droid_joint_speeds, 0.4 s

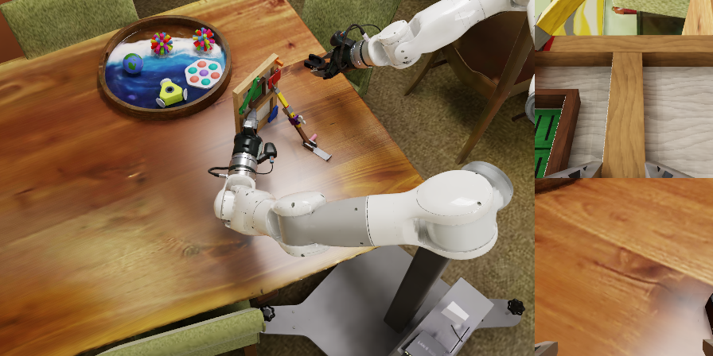R joints 13 -44 -40 -105 119 1 -39, 589 -147 131, 73 11 -67, 17 -98 2, 63. L joints 29 -57 28 -41 21 -27 61, 607 111 110, 59 -80 4, 5 -1 -100, 18. Camera -33 693 1204, 36 -36 -86, -71 -70 0

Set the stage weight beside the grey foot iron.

[0.00, 0.01, -0.03, 0.18, 0.04, 0.20, 0.19, 0.21, 0.00, 0.00, 0.00, 0.00, 0.00, 0.00, 0.00, 1.00]
